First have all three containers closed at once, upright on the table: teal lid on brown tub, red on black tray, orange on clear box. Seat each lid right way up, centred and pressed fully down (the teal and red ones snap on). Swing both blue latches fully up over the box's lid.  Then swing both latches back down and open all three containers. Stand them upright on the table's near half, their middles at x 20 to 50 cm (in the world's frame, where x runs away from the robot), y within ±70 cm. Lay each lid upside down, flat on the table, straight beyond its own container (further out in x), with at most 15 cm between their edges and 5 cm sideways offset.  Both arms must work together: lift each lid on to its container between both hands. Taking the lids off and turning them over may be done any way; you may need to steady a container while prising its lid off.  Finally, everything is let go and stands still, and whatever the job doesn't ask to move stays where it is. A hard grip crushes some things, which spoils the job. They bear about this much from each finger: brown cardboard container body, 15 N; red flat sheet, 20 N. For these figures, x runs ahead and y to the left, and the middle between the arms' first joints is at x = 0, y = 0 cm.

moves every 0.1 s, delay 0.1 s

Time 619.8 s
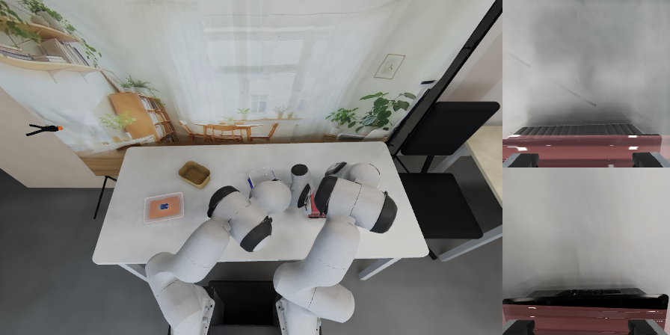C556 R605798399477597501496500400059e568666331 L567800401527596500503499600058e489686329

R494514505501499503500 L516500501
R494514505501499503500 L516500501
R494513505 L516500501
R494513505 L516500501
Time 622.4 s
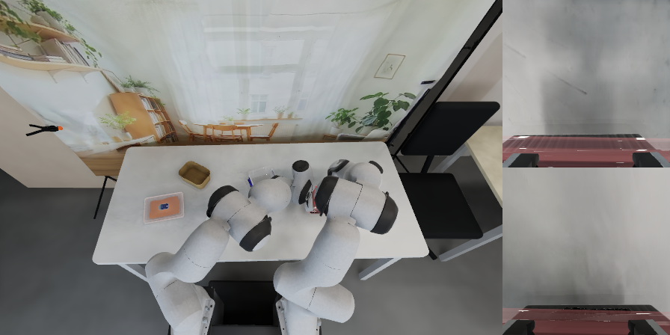C556 R607794402476597502496501400059e568665330 L569795403528596500504499600058e488685329

R475492455499510502500 L498482462500509502500
R473490449500511502500 L496480458500511501500
R472488447501512501500 L495479456501512500500
R471487447501513501500 L495479456502512500500
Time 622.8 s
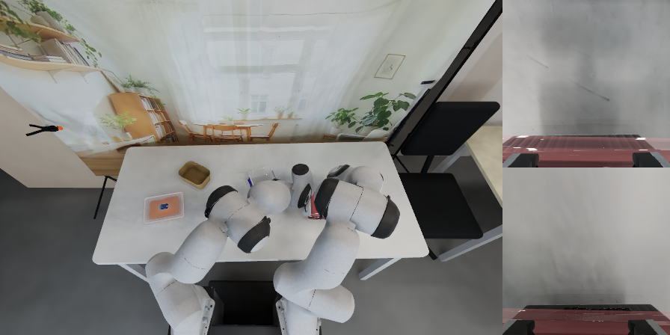C556 R604795391476597502488499401059e566661325 L567796396526596496511501599058e487682327

R470489447502513501500 L494481456502513499500
R470491447502513501500 L494484455502513499500
R472493453502512501500 L496485459501512499500
R473500457501511501500 L498492461501510499500
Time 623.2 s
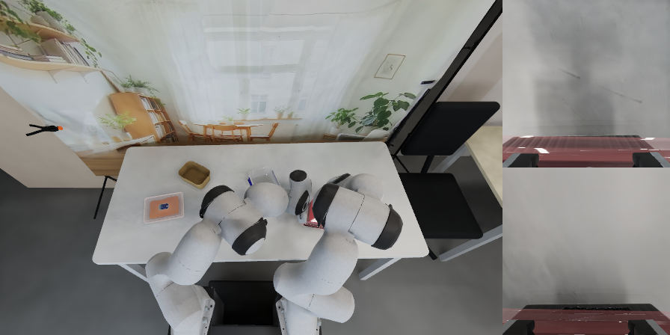C556 R600794377476597505476499403059e563656318 L563796386525597494523500597058e484677325

R476506464501509501500 L499498465501509499500
R478509470501507501500 L501500469501508499500
R482510481502504501500 L504500476500505499500
R486509491 L507499483500503498500
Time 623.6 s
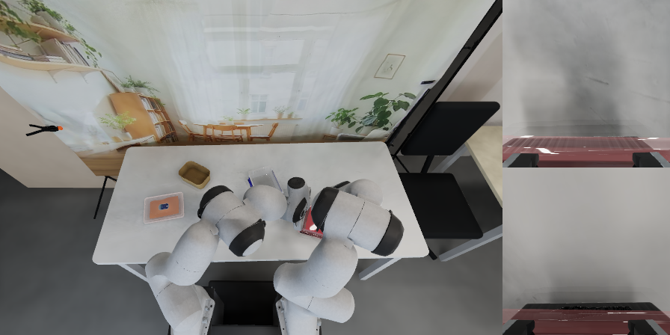C556 R596797366477597507467499406059e561654314 L560800379524597492532500595058e483675324

R489509498 L509499488
R491512500 L511501490
R492510501 L512500491
R493511501 L513500491
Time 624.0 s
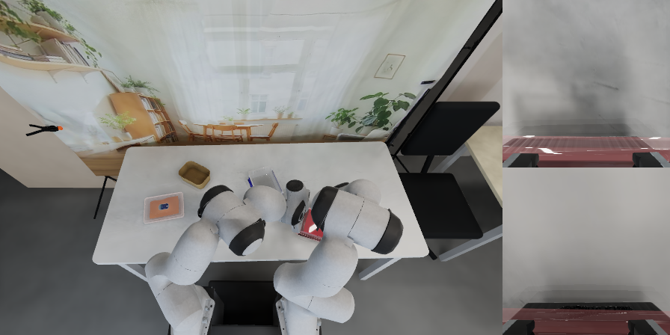C556 R594800364477597509465500406059e562655315 L559802378524597492534499594058e483676324

R493511502 L513500491
R494510503 L514499492
R494511504 L514500493
R494512504 L514502493
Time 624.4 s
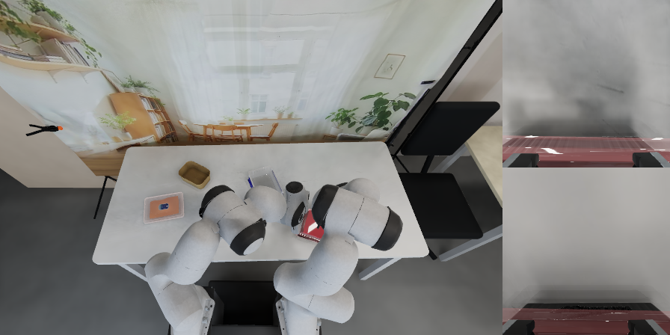C556 R594802364477597509465500406059e563656317 L559804377524597492534499594058e484677325

R493513504 L513505493
R493510504 L513504493
R492508505 L512504494
R492506504 L513503493
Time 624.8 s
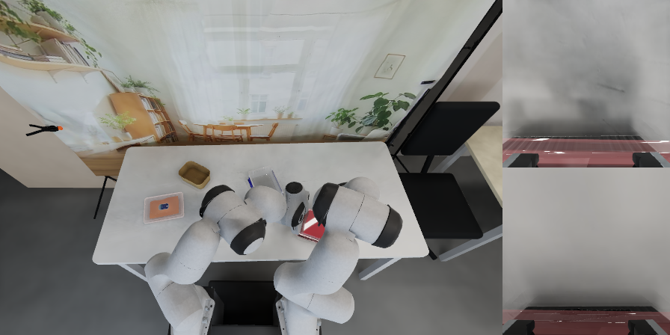C556 R594804364477597509465501406059e564657319 L559805377524597492534499594058e484677325

R492506504 L513502493
R492506504 L513502493
R492506504 L513502493
R492506504 L513502493
R492506504 L513502493
R496503503 L508498495
R501499501 L504495496
R505498500 L500494498
R509498498 L496493499
R513497497 L492493500
R517496495 L488492501
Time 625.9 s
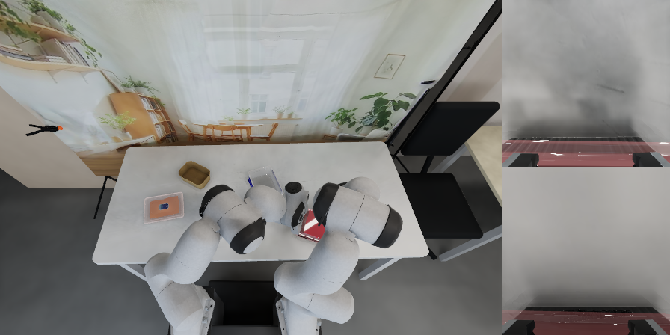C556 R595804364477597509466500406059e564657319 L558805377525596492534499594058e483677326

R512482498 L478477504500499500500
R506467502500498501500 L471461505
R491464510501498501500 L462457507500497499500
R478464516502497501500 L454458507499496500500
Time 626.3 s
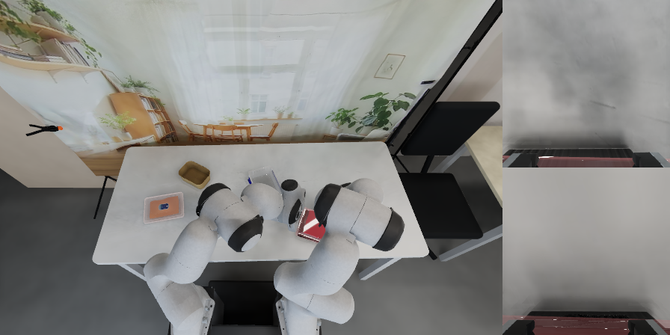C556 R597801363476597507467499405059e563656317 L554803381526596493532498595058e481675326

R473472515502497501500 L455466503498497500500
R466482515501496501495 L452476502498497500495
R462489515500496500495 L451483501497496500495
R460493517500496500500 L449486503497496500500
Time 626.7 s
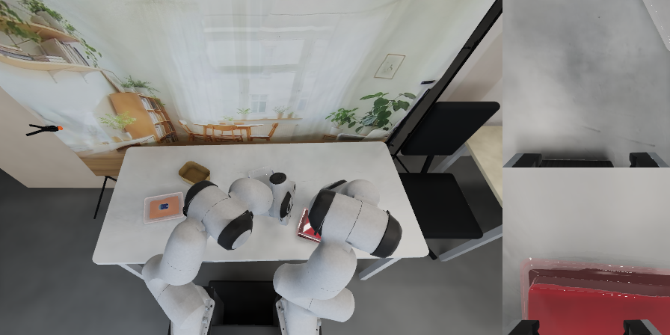C556 R589794370475596508471500404051e559653312 L543796386528596495528497596052e473669325

R471494512 L462488499498497500500
R472495513501497500496 L463487500498497500500
R471494516501497500500 L462487501499497500500
R466494520502497500500 L456487504499496500500
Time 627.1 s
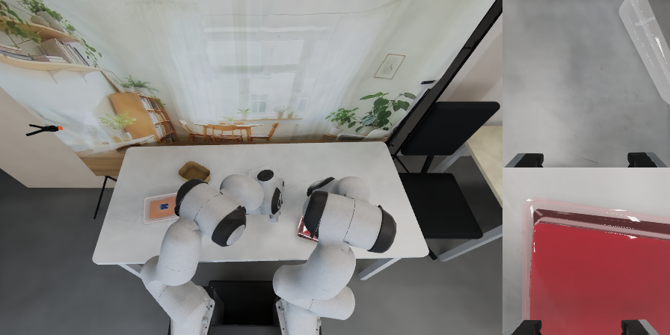C556 R579794375473596505476499403046e556653313 L531796389528596495524499597052e469667326

R474494517502498500506 L465487502499497500500
R473495519502498500500 L463487503499497499495
R472496521502498500500 L462487503499496499495
R467497525502498500500 L456488505499496499500
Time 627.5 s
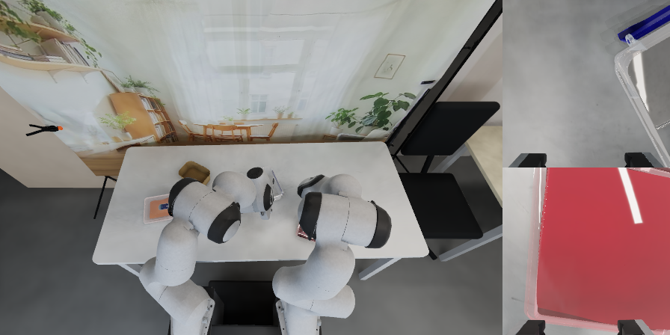C556 R569793380472596504481499402045e553653314 L520796393528596496520499598046e465665327

R475498521 L465488502499497499500
R474500522501498500496 L464488502499497499495
R473501523501498500500 L463488502499497499495
R468502527501497500500 L458488504498496499500
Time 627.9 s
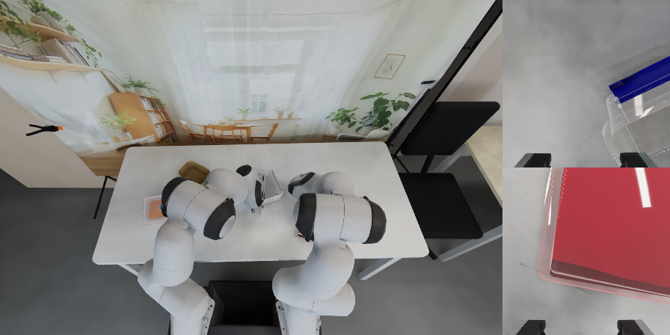C556 R559792385471596503485499401041e551653315 L509796397529596497515498599040e461664328

R475502522 L467488501498497499500
R473502523501498500500 L466488501498497498500
R472502524501498500500 L466487501498497498500
R468502528501497500500 L461487503498496498500
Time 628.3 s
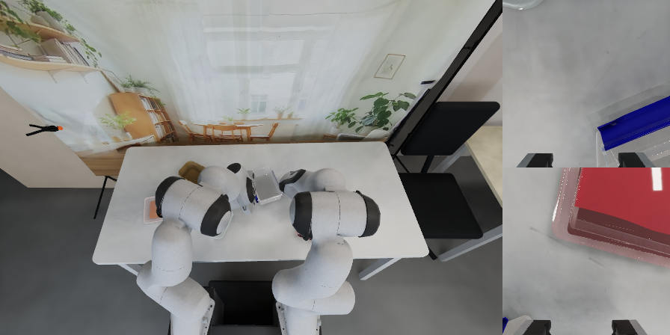C556 R549792391471596502489499401038e549654318 L499796401529596499511497599040e457663329

R475502523 L469487500497497498500
R474502524501498500495 L468487500497497498495
R473502525501497500495 L467488501497497497495
R468501528501496500500 L462488503497496497500
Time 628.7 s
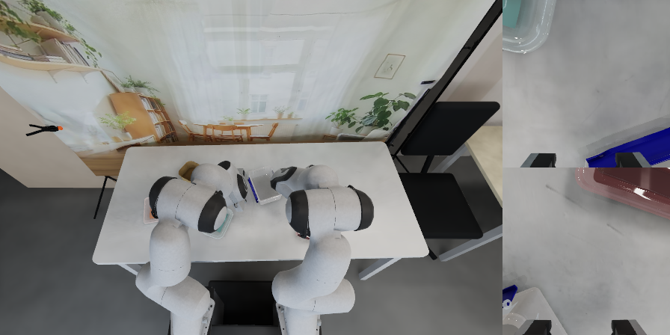C556 R539792397469595501493499400033e546656322 L488796405530595500507497600034e454662330

R475501523501497500505 L470488500498497497500
R473502524501497500500 L469488501498497497495
R472502526500497500500 L468488501498497497495
R467501529500496500500 L464488503497496497500
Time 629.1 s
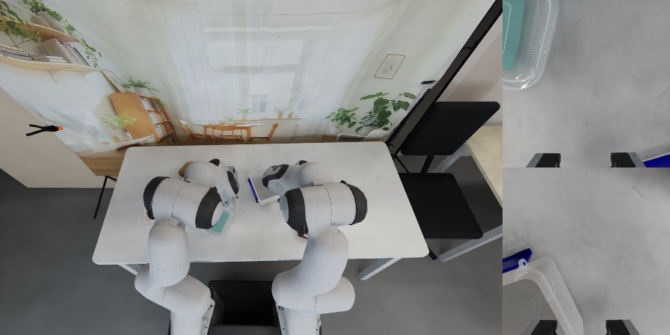C556 R529792403469595501497500400031e544658325 L477796408530595502502497600028e450662331

R475501524 L473488501497497497500
R473501524500497501495 L472487503498497497500
R472501525500497501495 L471487505498497497500
R467500529500496501500 L466488508498496496500
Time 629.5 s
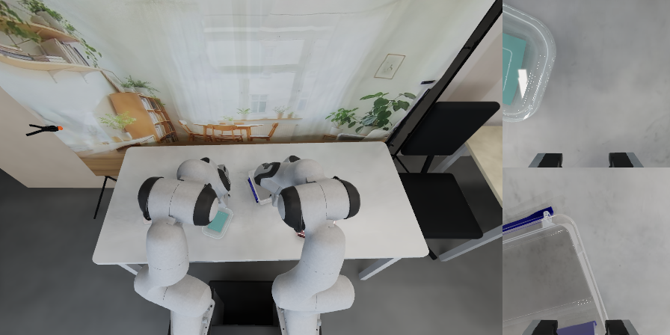C556 R519792409469595500501500400025e542660329 L467796411531595503498498600028e447662332

R475500524500497500505 L475488505498497496500
R473501525500497501500 L473489506498497496495
R471501526500496501500 L472490508498497496495
R466500529500496501500 L468491510498497496500
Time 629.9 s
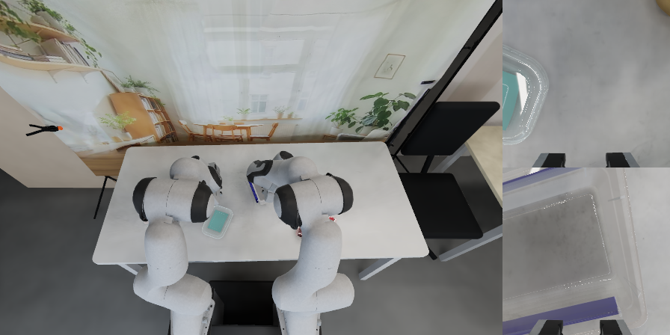C556 R510792415468595499505500400023e539663333 L457795414531595504493498600022e444662333

R475500524 L476492508498498497500
R473500525500497501495 L474494509498497497496
R471500527499497501495 L472495510498497497500
R466500531499496501500 L467496512498496497500
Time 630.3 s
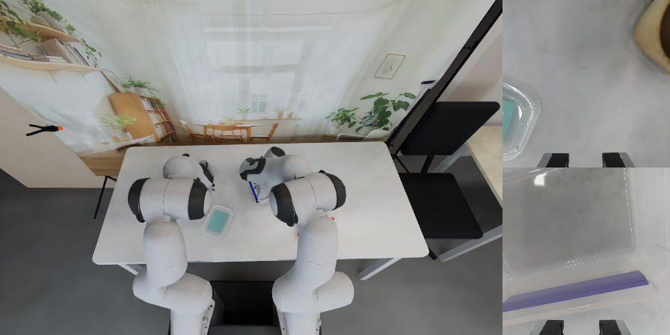C556 R500792420467594497509500400017e536667337 L447794417532594506490497599018e441662334

R474500526500497500505 L475496509498497497500
R472500527500497500500 L474496510498497497500
R470500528500496500500 L472496511498497497500
R466499532500496501500 L467496513498497496500
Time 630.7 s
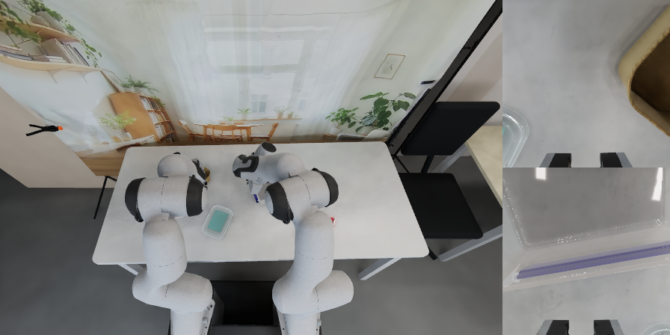C556 R490792426467594495514500401015e533671341 L437794420532594508485497599017e438664336

R475499527 L475496510498498496500
R474500528500497500496 L473496511498497497495
R472500529500497500500 L472496512498497497495
R466499533500496500500 L468495514498496497500
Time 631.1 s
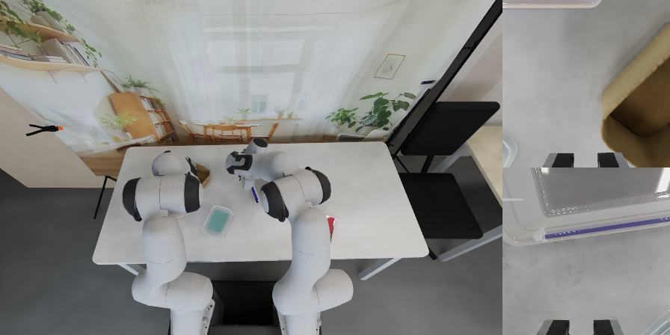C556 R482792431466594494517500402015e530675344 L428794423533594509482497598014e435665338

R474499528 L475495511498497497500
R473500530500497500500 L473496512498497497500
R471500531500497500500 L472496512498497496500
R467499535500496500500 L467496514498497496500
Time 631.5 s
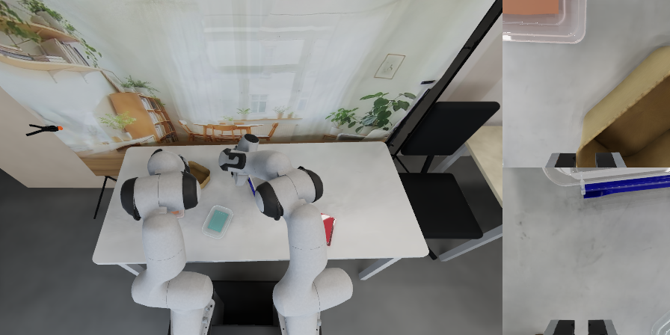C556 R470792437466594492522500402008e526681348 L418794427533594511477497597011e432667341

R475499530 L474495511498498497500
R473500531501497500500 L472496512498497497495
R471500533501497500500 L472496513498497497495
R469499534501496500500 L470496514498497497500
